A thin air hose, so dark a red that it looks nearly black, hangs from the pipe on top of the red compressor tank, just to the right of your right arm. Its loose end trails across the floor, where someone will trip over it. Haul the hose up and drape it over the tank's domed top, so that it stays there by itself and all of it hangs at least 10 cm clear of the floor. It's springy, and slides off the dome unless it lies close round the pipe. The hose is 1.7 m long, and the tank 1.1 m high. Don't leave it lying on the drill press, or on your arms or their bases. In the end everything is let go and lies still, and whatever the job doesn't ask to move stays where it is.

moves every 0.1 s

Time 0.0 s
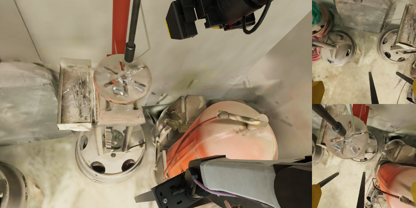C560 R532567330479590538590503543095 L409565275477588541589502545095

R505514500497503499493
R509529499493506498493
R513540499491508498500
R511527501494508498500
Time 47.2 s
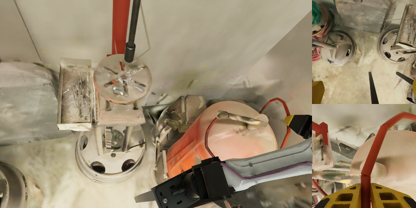C560 R624615310462568563588547502009 L409565275477588541589502545095

R488468529492492488492
R488474525495493489492
R490478521497495489492
R497482513499498490492
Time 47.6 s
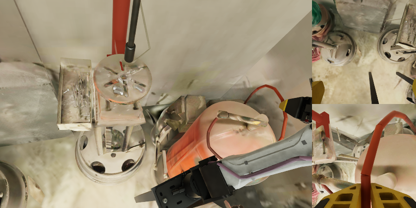C560 R618611318460575553590543507009 L409565275477588541589502545095

R499483512500499490492
R500484512501499490492
R499485514502498490492
R499485514503497490492
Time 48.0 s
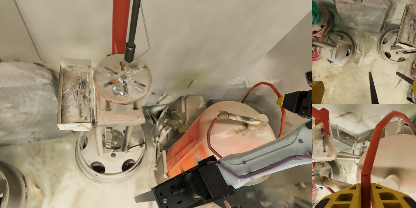C560 R615610320460577549590542508009 L409565275477588541589502545095

R501486513503498490492
R501486512503498490492
R501485512504498490492
R501485512504498490492
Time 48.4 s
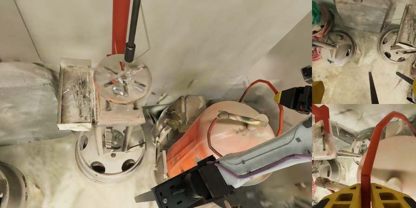C560 R614609323460578547591541510009 L409565275477588541589502545095

R503485510505499491492
R504486508505500491492
R506487507505500492492
R506487507505500492492
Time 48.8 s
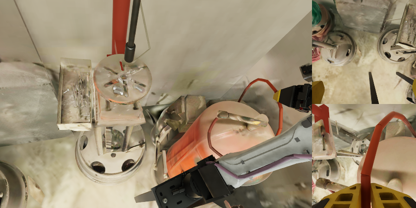C560 R613609323460579547591540511009 L409565275477588541589502545095

R506488507505500492492
R506487507505500492492
R505489506504500493492
R504492504503500495492
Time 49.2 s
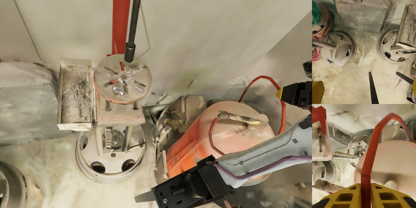C560 R614606324464580549593535512009 L409565275477588541589502545095

R503497503502500497492
R502500502
hold
hold
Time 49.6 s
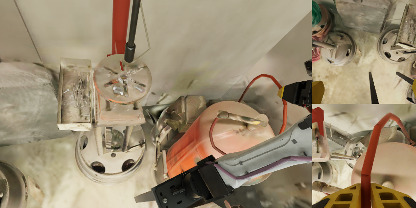C560 R615606325466580550594532512009 L409565275477588541589502545095

hold
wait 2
R484501499500499500492
R469502499499497499492
R472501499499497499492
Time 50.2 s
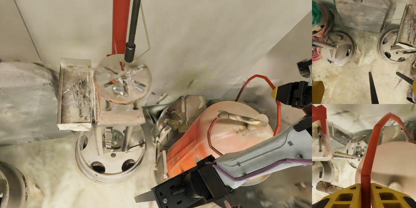C560 R608607325465580549593533514009 L409565275477588541589502545095

R472499501499497497492
R471502500499498497492
R476505498498499498492
R476504497498498498492
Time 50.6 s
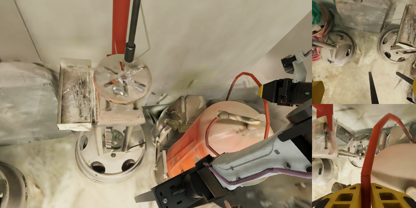C560 R598606325465581547594530519009 L409565275477588541589502545095

R479505496498499497492
R489509487499499499492
R504509479500500501492
R522511473501500502492
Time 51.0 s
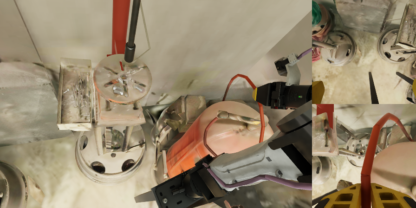C560 R596608321467581548594527519009 L409565275477588541589502545095

R528513467502499503492
R517512477501497505492
R517510479502496505492
R522507478504496504492
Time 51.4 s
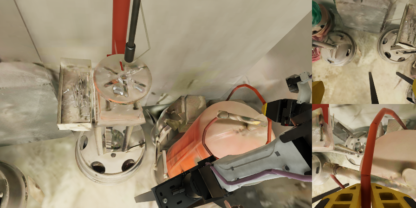C560 R603611312466580549594529518009 L409565275477588541589502545095

R518505482503497504492
R523507482503499505492
R526507485503499507492
R522506489502499506492
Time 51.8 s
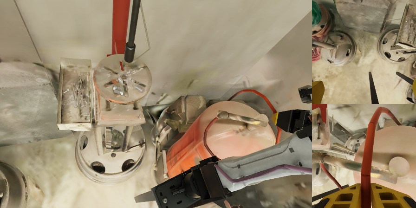C560 R612613307465578552593531517009 L409565275477588541589502545095

R526508487502501508492
R527508486502502509492
R523506490502502508492
R526509486502503508492
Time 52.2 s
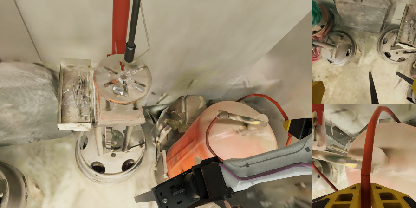C560 R621615304463575555593535514009 L409565275477588541589502545095

R526509486502503509492
R522507489501502508492
R517516486502503509492
R510521485503502510492
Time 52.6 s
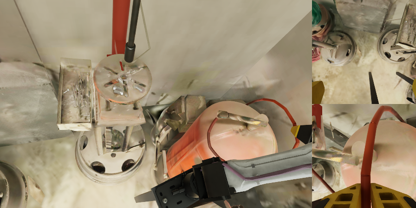C560 R629618301462572557591539511009 L409565275477588541589502545095

R509531483504503510492
R507539481505503509492
R504542481506503508492
R503545483506503507492
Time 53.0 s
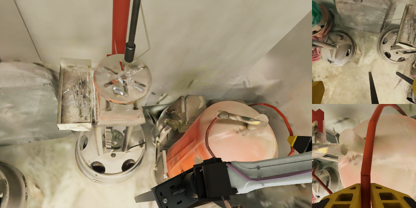C560 R631626296460566563588546508009 L409565275477588541589502545095

R501547483506502507492
R499547482505502506492
R494545481504502504492
R488542481504502503492
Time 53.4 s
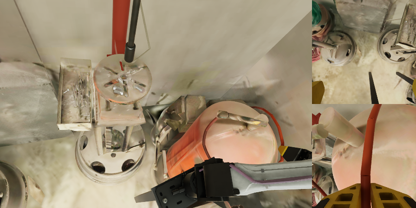C560 R631638292459561568586551506009 L409565275477588541589502545095

R485541480503501501492
R484541480502501501492
R488533484
R488532485
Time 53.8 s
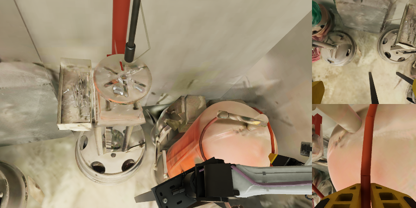C560 R627645288462558572586551504009 L409565275477588541589502545095

R487530486500499500492
R484531485
R487527487
R489525487
